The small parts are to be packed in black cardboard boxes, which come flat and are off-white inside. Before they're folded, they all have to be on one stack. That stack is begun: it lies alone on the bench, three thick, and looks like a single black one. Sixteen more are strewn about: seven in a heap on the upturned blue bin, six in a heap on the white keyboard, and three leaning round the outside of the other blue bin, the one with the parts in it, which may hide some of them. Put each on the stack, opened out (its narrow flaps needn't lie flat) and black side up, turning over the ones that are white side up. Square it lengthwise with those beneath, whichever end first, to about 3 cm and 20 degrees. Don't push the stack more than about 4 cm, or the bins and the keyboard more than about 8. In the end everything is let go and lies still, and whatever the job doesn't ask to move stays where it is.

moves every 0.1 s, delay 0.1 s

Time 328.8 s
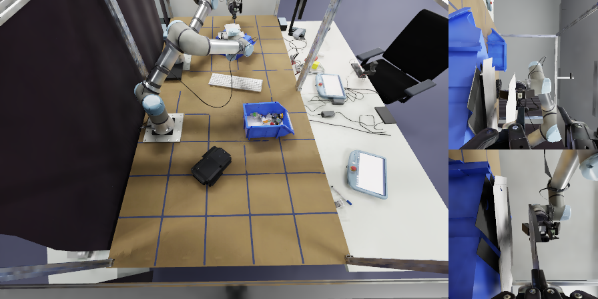C560 R511704634504507600502400507001 L521699702516492402504400509035

R501493498
R501493498
R501493498
R500493498
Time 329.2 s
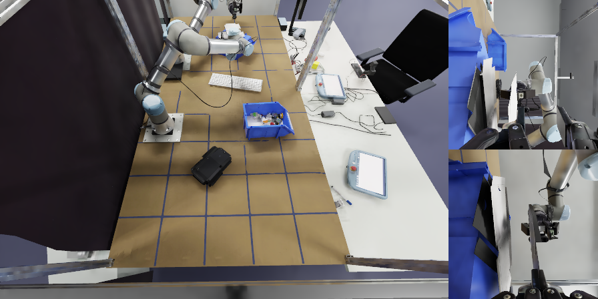C560 R511703633504507600503400507001 L521699702516492402504400509035

R500494498
R500495499
R500496499
R500497499
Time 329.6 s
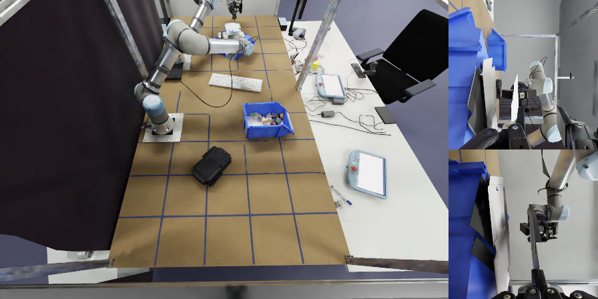C560 R511702633504507600502400507001 L521699702516492402504400509035

R500497499
R500498499
hold
hold
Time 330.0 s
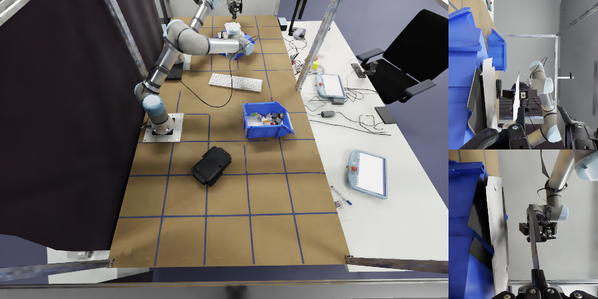C560 R511701633504507600502400507001 L521699702516492402504400509035

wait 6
R503500497
R510499488500500497499
R522497472500500494499
R535494453499501490499
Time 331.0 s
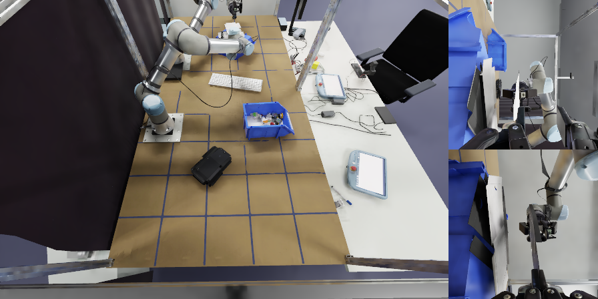C560 R512702632504507600502400507001 L521699702516492402504400509035

R547490432499501486499
R557488410498502482499
R564485390498503478499
R550488410498502482499
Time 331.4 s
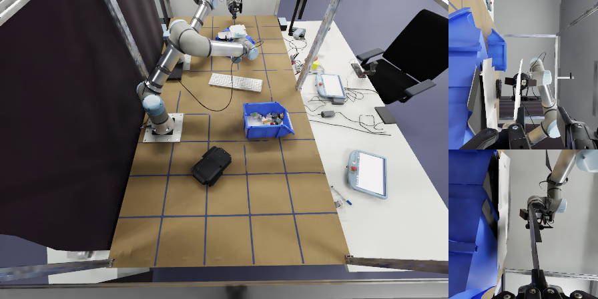C560 R523700617505508600491401508001 L521699702516492402504400509035

R551485396498502479499
R550483382498503477499
R539486403498502481499
R539482384499503478499
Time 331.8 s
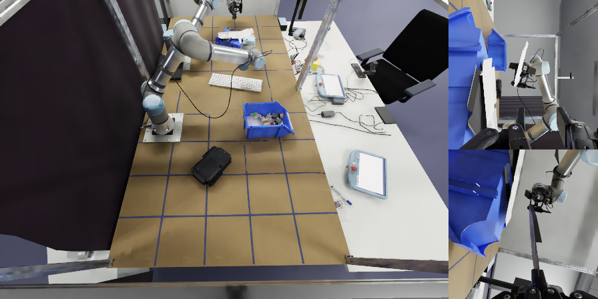C560 R536697592509508599474404510001 L521699702516492402504400509035

R536479369499503475499
R527482393499503479499
R524479376499504476499
R517476364499504473499
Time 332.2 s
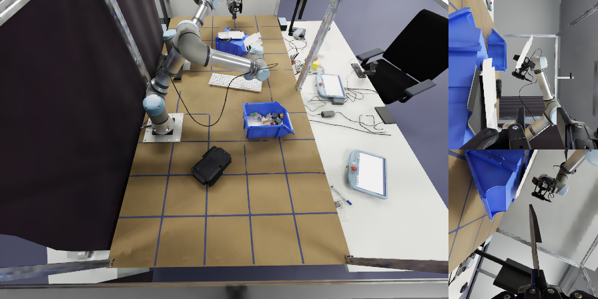C560 R545692564513507599457411511001 L521699702516492402504400509035

R512480390499504478499
R505476376499504475499
R497473369499505472499
R496478395499504478499
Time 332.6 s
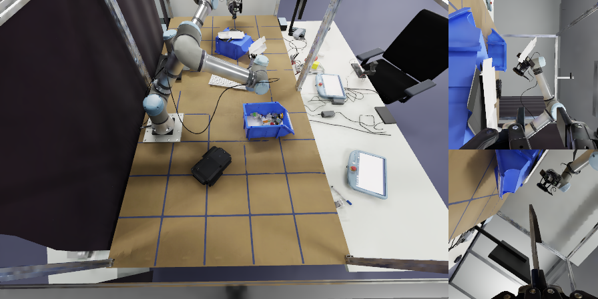C560 R549687535517504598440421514001 L521699702516492402504400509035

R489475386499505475499
R481473382499506473499
R473470375499507470499
R476476402500506476499
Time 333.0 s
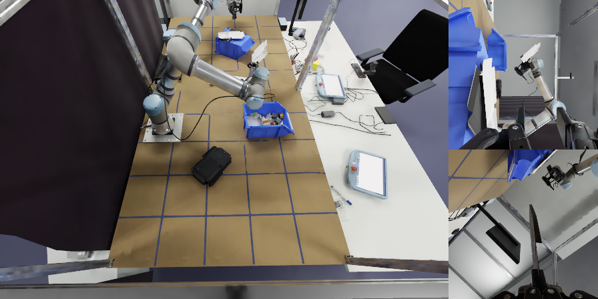C560 R548681507522500598425436517001 L521699702516492402504400509035

R471475405500507475499
R468475411500507476499
R465474412500507475499
R463474417499507476499
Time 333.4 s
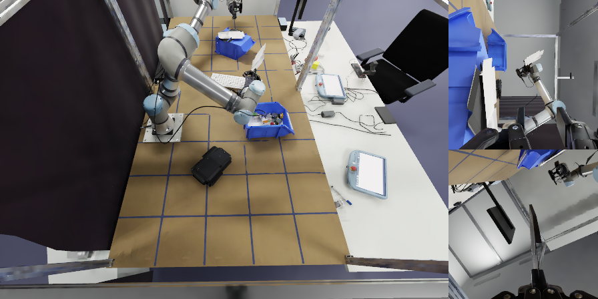C560 R541675482527495596414453521001 L521699702516492402504400509035

R465476428499507478499
R469480442499506482499
R477485459499505487499
R484491474500503491499
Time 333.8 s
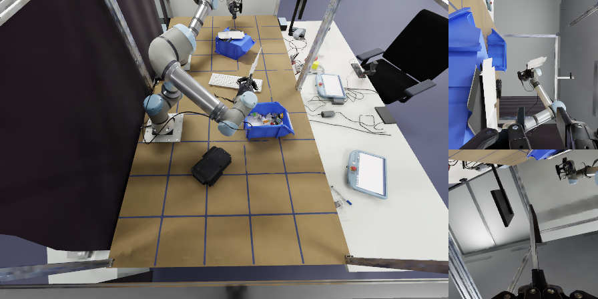C560 R533670464531490595408470527001 L521699702516492402504400509035

R491495486500502495499
R495497493
R498498497
R499499498
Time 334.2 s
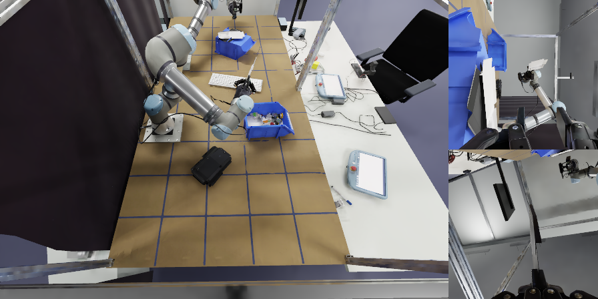C560 R530668459532489594407475529001 L521699702516492402504400509035

hold
hold
R500500496499500498499
R500503485498501494499
R499507466495503486499
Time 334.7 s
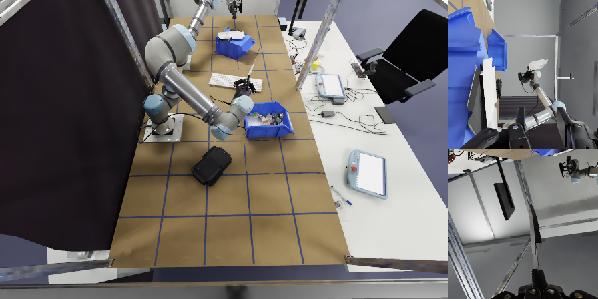C560 R530668458532488594407476529001 L521699702516492402504400509035

R497512444491505477499
R493520420487507468499
R487527399482508460499
R478535380478509453499
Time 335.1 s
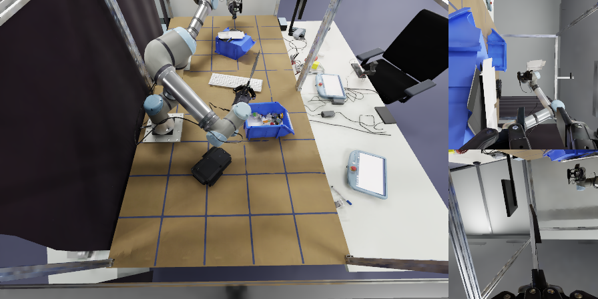C560 R529670447534488593406494533001 L521699702516492402504400509035

R480530403481507462499
R470536393478507459499
R459543384474508457499
R465536406478506466499
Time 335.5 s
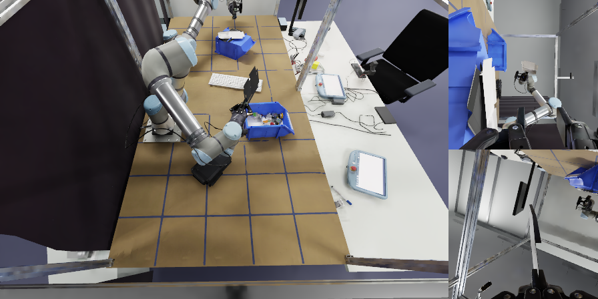C560 R524678421537491593413533537001 L521699702516492402504400509035

R453544393474506462499
R440551385470506460499
R450542407475504468499
R437550398471504466499
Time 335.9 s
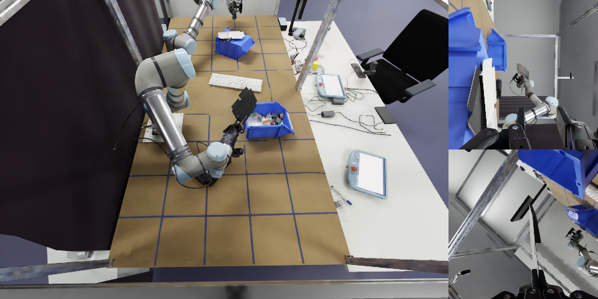C560 R514688395540498592431566531001 L521699702516492402504400509035

R426555395468503466499
R439545417474503474499
R429549413472502473499
R422551414471501475499
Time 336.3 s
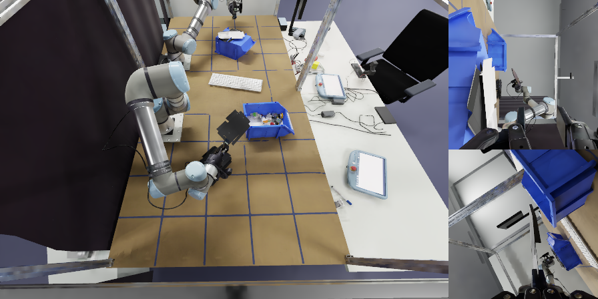C560 R498699371544508590453587515001 L521699702516492402504400509035

R416553414470500475499
R433542434476500481499
R436539441478499484499
R445533452482499488499
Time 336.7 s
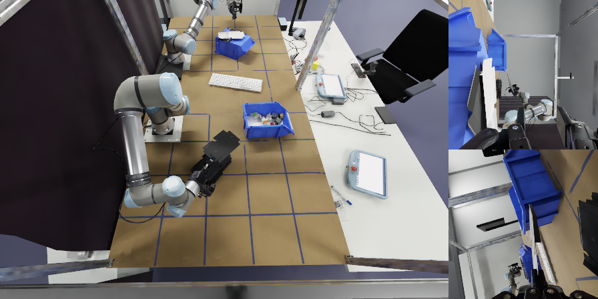C560 R481710352547519586472596494001 L521699702516492402504400509035

R456527463485499491499
R469519474490500494499
R482512484494500496499
R491507491497500498499
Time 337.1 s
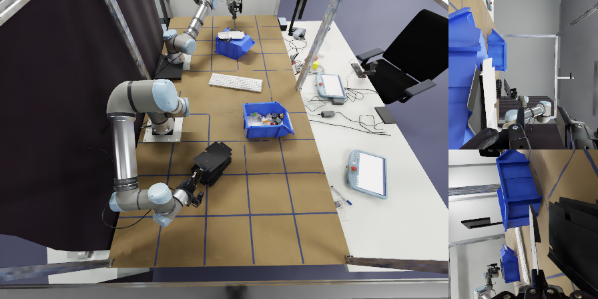C560 R470717343549526583481596481001 L521699702516492402504400509035

R496504495
R498503497
R499502498
R500502499
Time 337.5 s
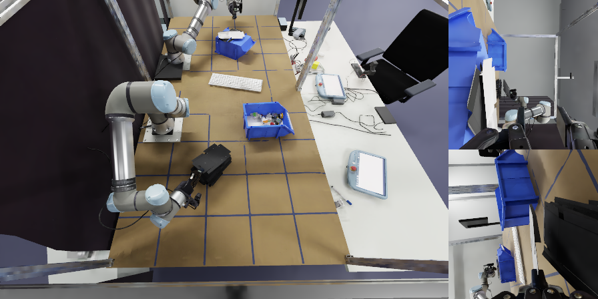C560 R468718341549527583482596480001 L521699702516492402504400509035

hold
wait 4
R500505500
R499511501
R498517501
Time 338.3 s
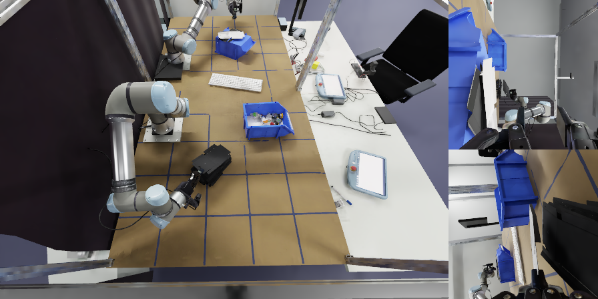C560 R468719341549527583482596479001 L521699702516492402504400509035

R498521501
R497523501
R497518501
R497518500
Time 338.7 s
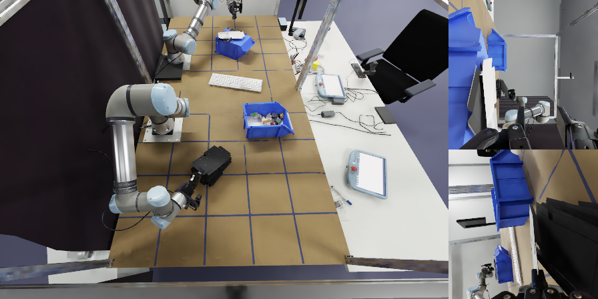C560 R468723341549527583482596479001 L521699702516492402504400509035

R497518499
R496518498
R496517498
R497513499
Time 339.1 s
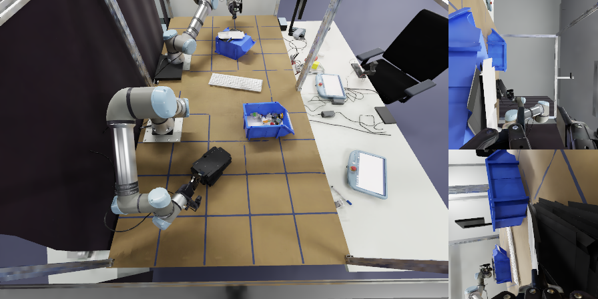C560 R467727341549527583482596479001 L521699702516492402504400509035

R498510499
R498508500500501500527
R499506500500501500527
R499505500494501505527
